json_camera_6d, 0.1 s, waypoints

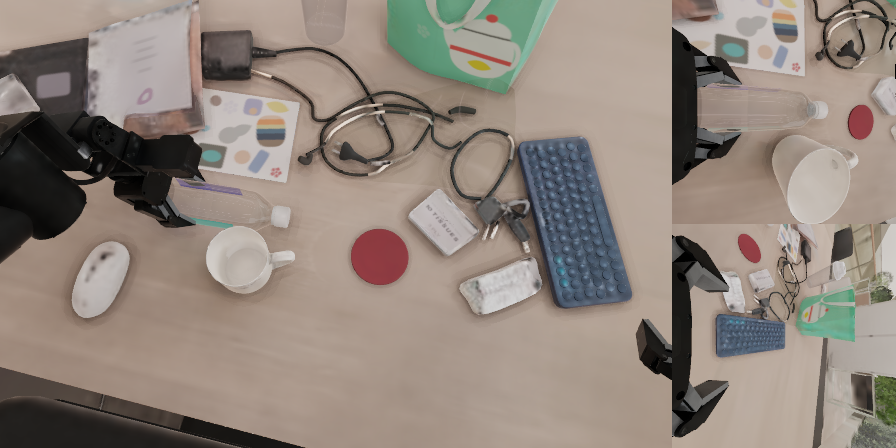R 406 105 625, -12 -58 80, 99 -9 8, 107. L -225 -35 821, 42 34 84, -16 94 -30, 59. Camera 810, 0 -30 -95
{"right": {"position": [0.406, 0.105, 0.625], "rotation": [-0.029, -0.806, -0.591, 0.993, -0.093, 0.078], "gripper": 0.107}, "left": {"position": [-0.225, -0.035, 0.821], "rotation": [0.894, 0.012, -0.448, -0.162, 0.940, -0.299], "gripper": 0.059}}

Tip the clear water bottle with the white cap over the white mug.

{"right": {"position": [0.406, 0.105, 0.625], "rotation": [-0.029, -0.806, -0.591, 0.993, -0.093, 0.078], "gripper": 0.107}, "left": {"position": [-0.243, -0.049, 0.826], "rotation": [0.871, 0.111, -0.479, -0.278, 0.915, -0.293], "gripper": 0.044}}
